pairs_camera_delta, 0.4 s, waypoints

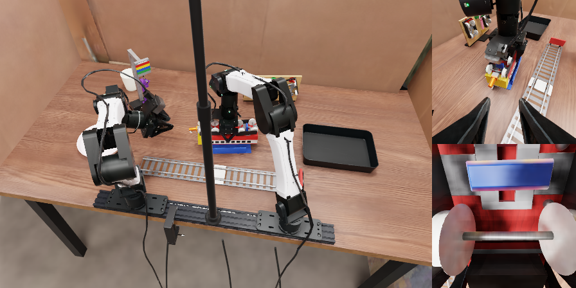R 44 -45 1160, 0 68 74, -2 -74 68, 68. L -161 -71 1025, 83 5 56, 36 71 -60, 32. Camera 919, 0 -66 -75

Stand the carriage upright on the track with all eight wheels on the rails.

R: position x=-1 y=-67 z=-58 rotation rx=+14.1 ry=-11.1 rz=+0.6 grip=-41 | L: position x=+14 y=-11 z=-2 rotation rx=+11.5 ry=+4.6 rz=+3.2 grip=+57
